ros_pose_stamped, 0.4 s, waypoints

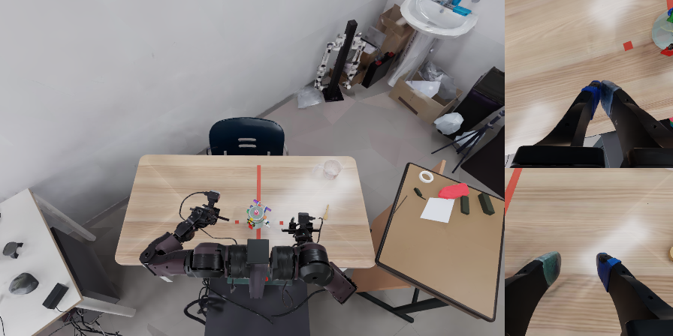R 282 -180 91, 85 5 -52, 4 -100 -3, 34. L 261 193 185, 41 -11 -91, -27 -96 0, 0. Camera -195 22 1337, 51 1 -86, 2 -100 0
right_pose: {position: {x: 0.2824, y: -0.1797, z: 0.0914}, orientation: {x: -0.872, y: -0.008, z: -0.489, w: 0.023}}
right_gripper: {position: 0.0337}
left_pose: {position: {x: 0.2613, y: 0.1929, z: 0.1853}, orientation: {x: 0.967, y: -0.133, z: 0.215, w: 0.027}}
left_gripper: {position: 0.0000}

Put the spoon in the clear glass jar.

right_pose: {position: {x: 0.3022, y: -0.3242, z: 0.0300}, orientation: {x: -0.900, y: 0.142, z: -0.406, w: -0.072}}
right_gripper: {position: 0.0347}
left_pose: {position: {x: 0.2613, y: 0.1928, z: 0.1853}, orientation: {x: 0.967, y: -0.133, z: 0.214, w: 0.027}}
